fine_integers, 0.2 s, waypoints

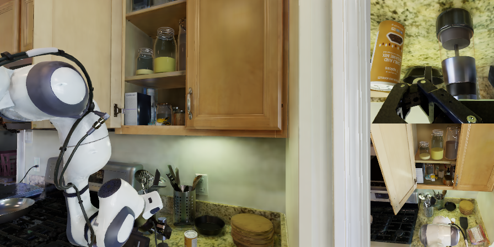R 694 -22 100, 71 -5 -70, 6 100 -1, 75. Camera 18 -440 512, 91 42 1, 42 -91 1
69447,-2215,10011,714,23471,-396,7533

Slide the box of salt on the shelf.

66079,-496,17781,502,23963,-294,7577
